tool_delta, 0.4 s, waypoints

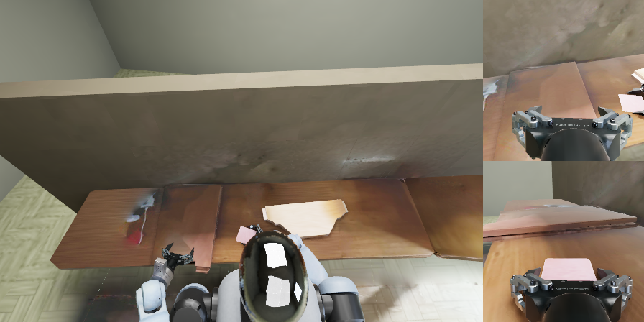R -21 1343 507, -88 37 31, 33 0 94, 103. L -304 1125 376, 16 59 80, 98 3 -22, 103. Camera 1346, -2 79 62, 100 2 0

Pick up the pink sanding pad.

R498500500501499500447
